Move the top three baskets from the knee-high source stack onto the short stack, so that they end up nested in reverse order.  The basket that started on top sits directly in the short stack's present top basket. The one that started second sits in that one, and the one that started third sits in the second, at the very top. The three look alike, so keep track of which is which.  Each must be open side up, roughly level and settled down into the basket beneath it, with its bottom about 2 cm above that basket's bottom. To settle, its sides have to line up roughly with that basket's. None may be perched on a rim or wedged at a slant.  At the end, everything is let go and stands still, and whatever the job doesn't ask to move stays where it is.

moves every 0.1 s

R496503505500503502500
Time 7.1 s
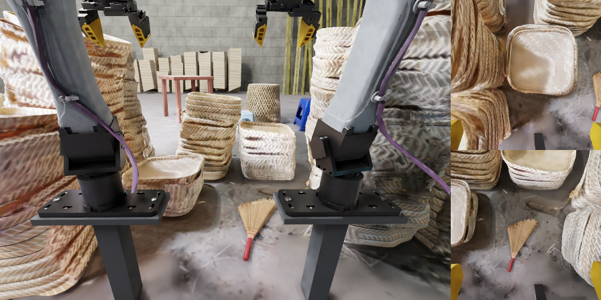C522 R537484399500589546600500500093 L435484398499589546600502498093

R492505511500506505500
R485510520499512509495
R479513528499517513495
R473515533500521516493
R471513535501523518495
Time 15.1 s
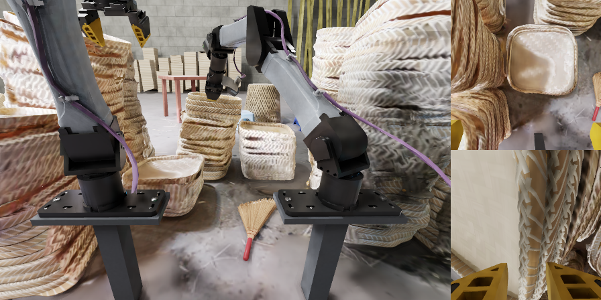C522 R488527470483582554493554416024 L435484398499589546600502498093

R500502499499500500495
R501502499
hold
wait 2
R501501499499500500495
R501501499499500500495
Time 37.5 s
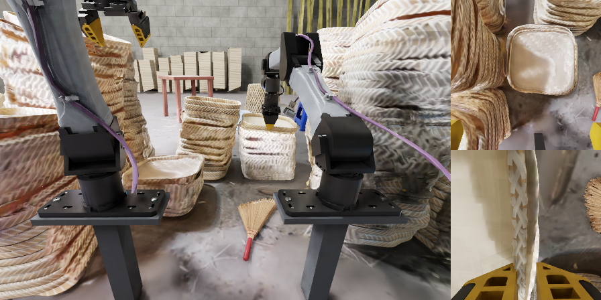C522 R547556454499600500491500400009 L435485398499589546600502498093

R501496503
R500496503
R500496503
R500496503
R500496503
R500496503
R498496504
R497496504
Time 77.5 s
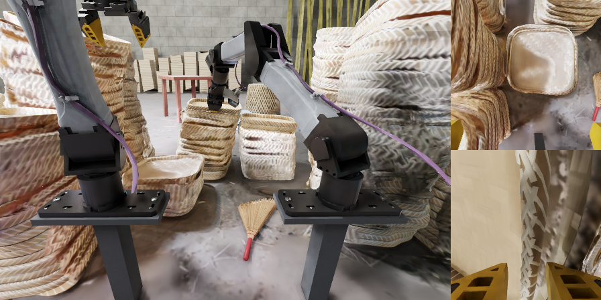C522 R488540473481584551497552414025 L435485398499589546600502498093

hold
R500499499500500500495
R500499499500500500495
hold
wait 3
R500499499500500500495
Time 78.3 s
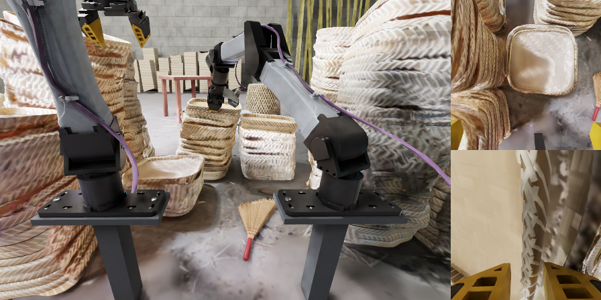C522 R488540474481584551497552414019 L435485398499589546600502498093

R500500499500500500495
hold
hold
R500499498
R501499498
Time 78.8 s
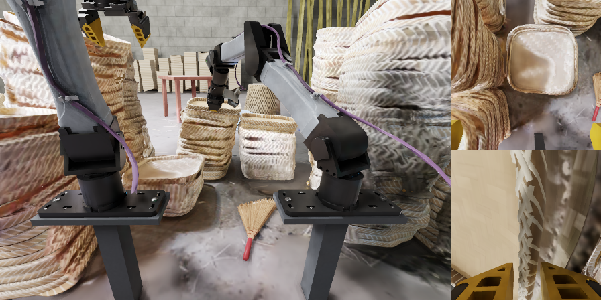C522 R488540474481583552497552415016 L435485398499589546600502498093

R501498497499500500485
R501498497499500500485
R501489497500500500488
R501480497501500501490
R502469495502500501490
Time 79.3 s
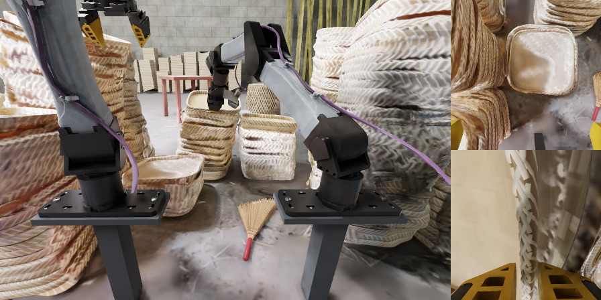C522 R488541473481584550498551414012 L435485398499589546600502498093

R503459494503500502490
R502454495504500502490
R501450498506500503490
R500456501506501503490
R499462503507501503490
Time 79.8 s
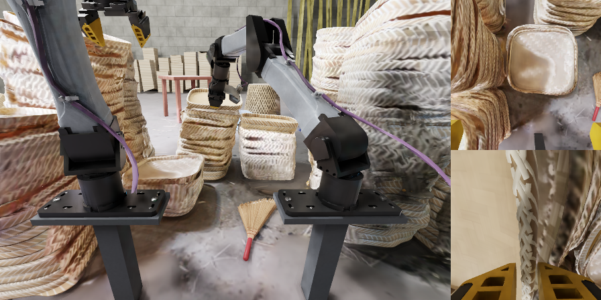C522 R489536470481585549498549413012 L435485398499589546600502498093

R498466504506501503490
R498469504506501503490
R498470504506500503490
R498472505506500503490
R498473505506500503490
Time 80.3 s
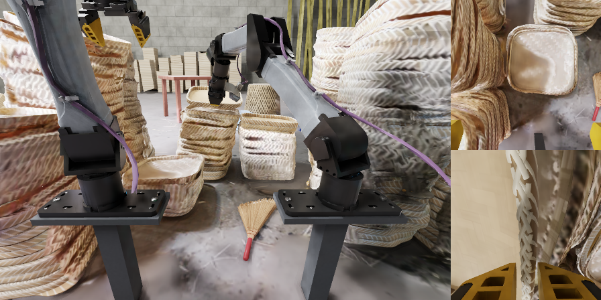C522 R489533471480584550498551414012 L435485398499589546600502498093

R498476504505500502490
R499485502503500502490
R500496501
R500506499
R501510499
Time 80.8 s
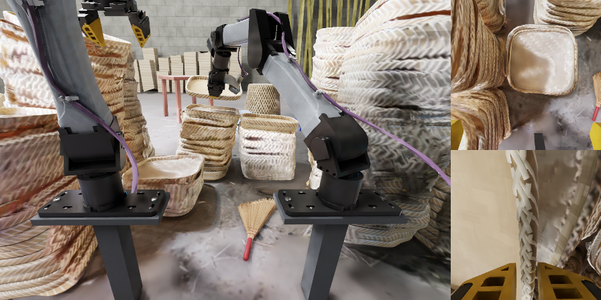C522 R489525472478581554497555416012 L435485398499589546600502498093

R501510500
R501510500
R501509500
R501509500
R501508500
R501505501
R500503502
R500502502
R500502502
R500502502
R500502502
R500502502
R499502501
R499502501
R499502501
R499502501
R499502501
R509502499499501499490
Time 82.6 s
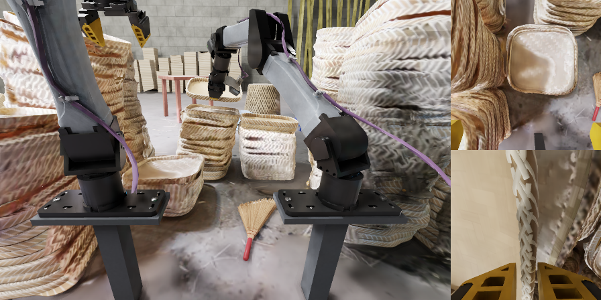C522 R489527471479582553497554416012 L435485398499589546600502498093

R520503496497502499490
R534504492495502499490
R544496489495502500490
R541478491499501501490
R538467493502500502490
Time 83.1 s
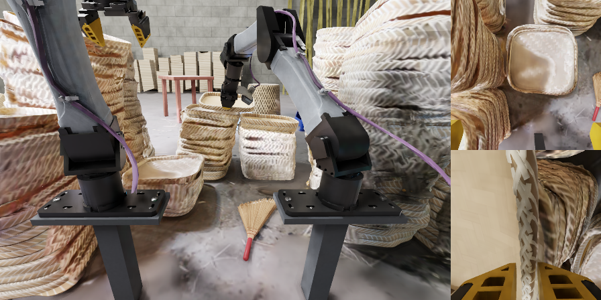C522 R504536469484588544492543410012 L435485398499589546600502498093

R535467492502499501490
R534475487500498501490
R538483485497498500490
R541487483496498499490
R540486483495498499490
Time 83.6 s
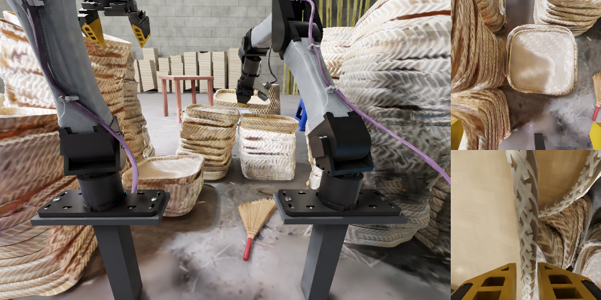C522 R520533467484589543487541410012 L435485398499589546600502498093

R540487479494497499490
R540486477493497499490
R539488474492497499490
R540489473491497499490
R540490472491497499490
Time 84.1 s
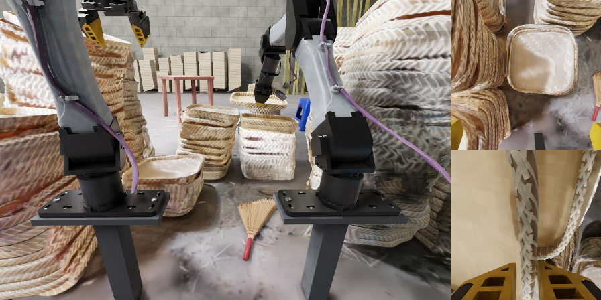C522 R538533465486592538484535408012 L435485398499589546600502498093

R537490472490497500490
R534492473490497500490
R527493475490497500490
R518492479492497500490
R505499484493496500490
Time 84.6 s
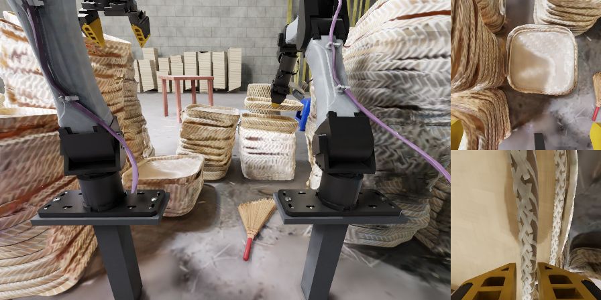C522 R552534460487594531482528406012 L435485398499589546600502498093

R495507485493496501490
R491512487493496501490
R491513487494496501490
R491516487494496501490
R492518488494497501490
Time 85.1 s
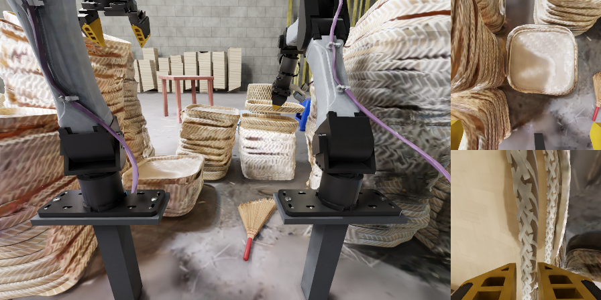C522 R552536459487595528482526405012 L435485398499589546600502498093

R492514491496497501490
R491512493497497501490
R490513493497497501490
R490509493497497501490
R491506493497497501490
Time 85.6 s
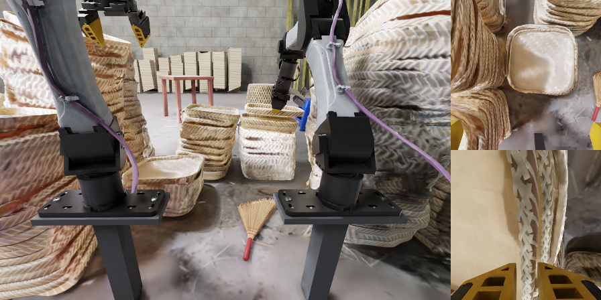C522 R552539459487595528482525405012 L435485398499589546600502498093

R491504493497497501490
R491504492497497501490
R491505492496497501490
R490505491496497501490
R491504492496497500490
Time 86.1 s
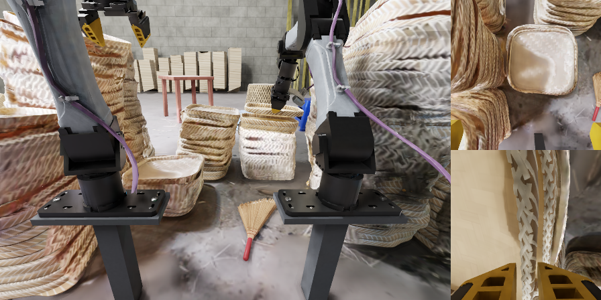C522 R552540459487595528482526405012 L435485398499589546600502498093

R493504492496497500490
R496503492497498500490
R499503493497499500490
R501503494
R501499497
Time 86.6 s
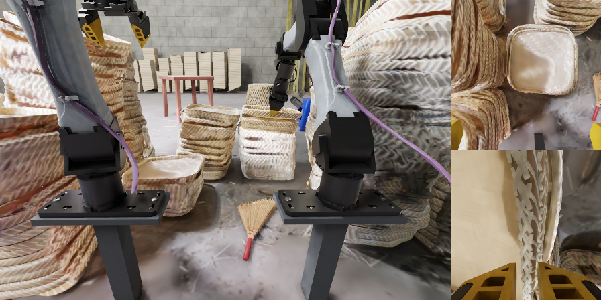C522 R550541457486596525484523404012 L435485398499589546600502498093

R501499499
R501498500
R501498501
R501498501
R501498501
R501498501
R501498501
R501498501
R501498501
R500500501
R499502501501499501490
R498505500
R498508499
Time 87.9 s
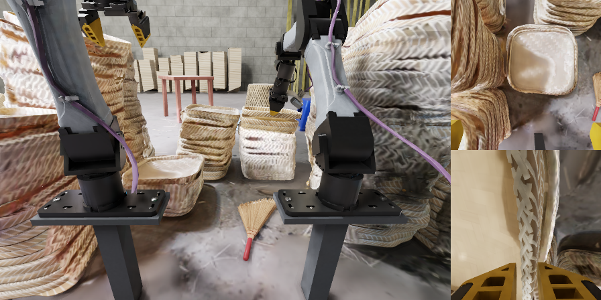C522 R550542456485596523485521403012 L435485398499589546600502498093

R498508500
R498506503
R498504506504499501490
R498503505503499501490
R498501504
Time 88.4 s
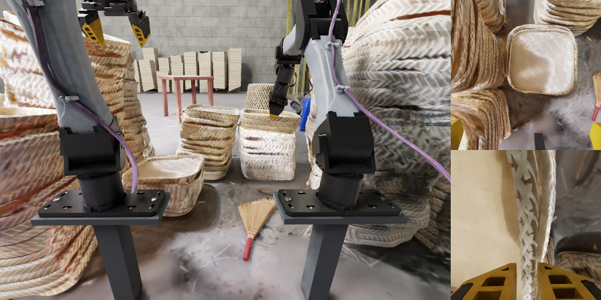C522 R549545455485596523485521403011 L435485398499589546600502498093

R498502503
R498502503
R498501503
R498501502502500500514
R498501502
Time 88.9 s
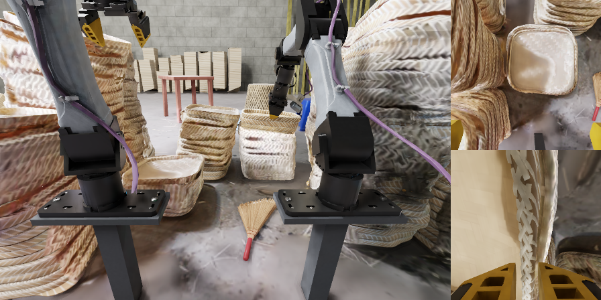C522 R549545456485596524485521403018 L435485398499589546600502498093

hold
R499497501501500500490
R499496501501500500490
R499496500501500500494
R499497499
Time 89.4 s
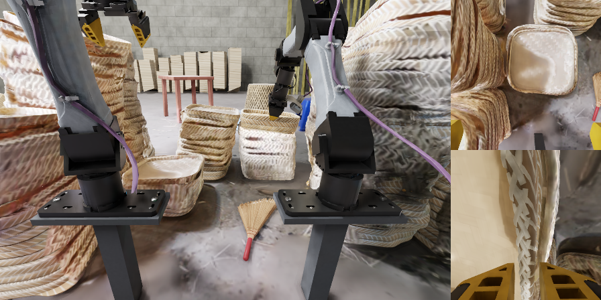C522 R549546456485596524485522404014 L435485398499589546600502498093

R499497499
R499497499
R499497499500500500511
R499498499500500500511
R500500499499500500506
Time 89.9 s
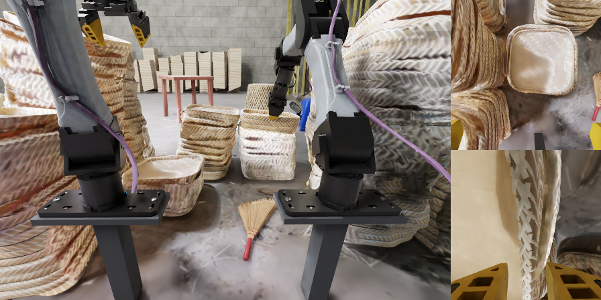C522 R549545456485596525486523404024 L435485398499589546600502498093

hold
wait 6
R501492502500500500510
R502484503500500500510
R502472502500500500511
R502467499499500500506
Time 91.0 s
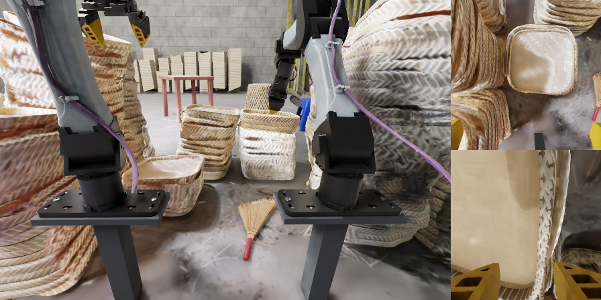C522 R549537459485595529486527405038 L435485398499589546600502498093

R498470481497499500518
R495475465495498500515
R492480453494497500526
R489478451496497500518
R489480456498496500509
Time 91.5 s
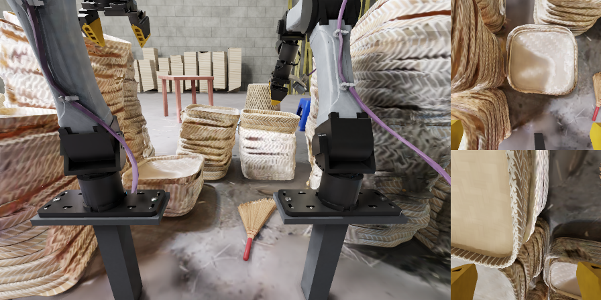C522 R547525447484595526487525404072 L435485398499589546600502498093

R491486462499496500515
R493493468498497500515
R494497473498497500508
R495499478498497500500
R496499481498498500500
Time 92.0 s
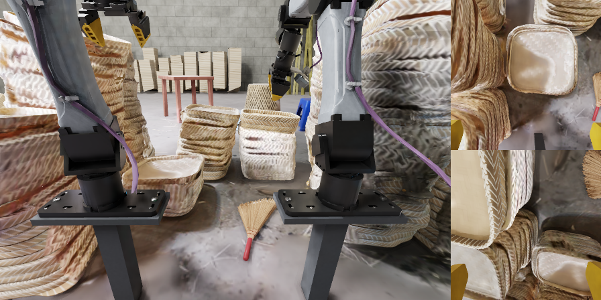C522 R544520437484595526490525404086 L435485398499589546600502498093

R497501486
R497501487498498500508
R497502487498498500508
R498502486497498500500
R498501485
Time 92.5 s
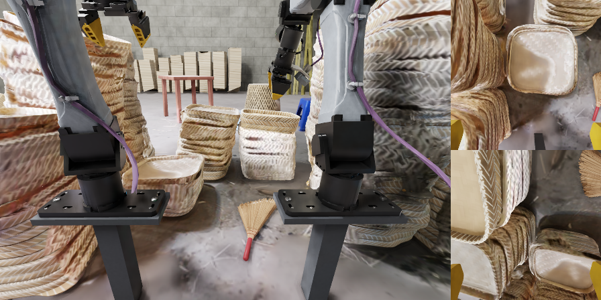C522 R543518434483595526491525404093 L435485398499589546600502498093

R497501485
R497502486
R498503489
R499505491
R499506492
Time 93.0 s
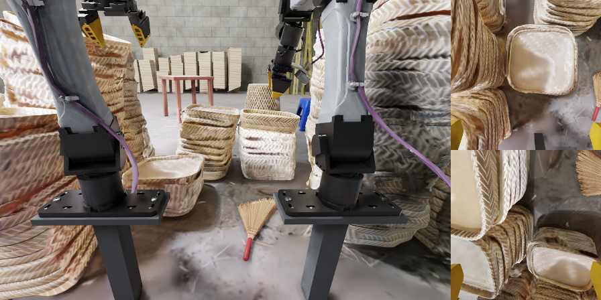C522 R543517432483595526491525404093 L435485398499589546600502498093

R500506493
R500505493
R499504495
R500502496
hold
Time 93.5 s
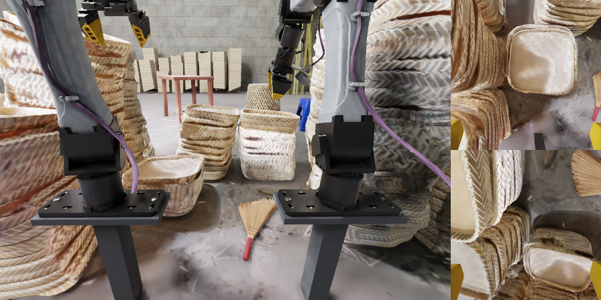C522 R542518430483596524492523403093 L435485398499589546600502498093

hold
hold
hold
hold
hold
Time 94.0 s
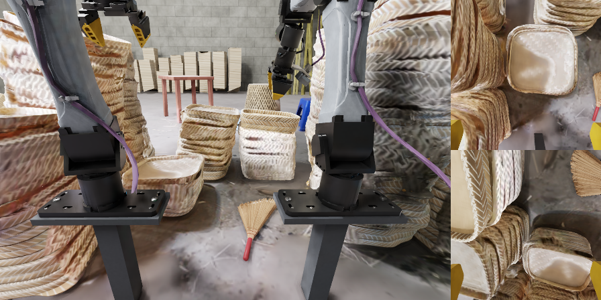C522 R542518430483596524492523403093 L435485398499589546600502498093

hold
hold
hold
hold
hold
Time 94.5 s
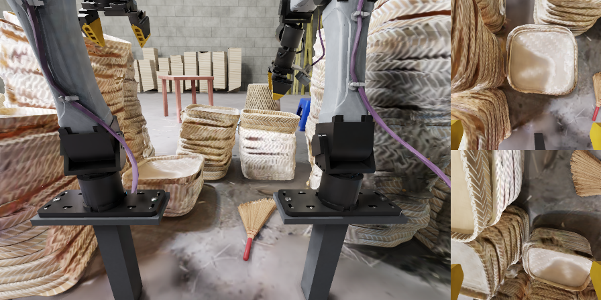C522 R542518430483596524492523403093 L435485398499589546600502498093

hold
hold
hold
hold
hold
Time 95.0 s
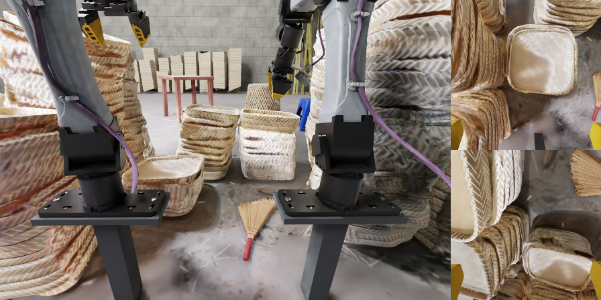C522 R542518430483596524492523403093 L435485398499589546600502498093

done
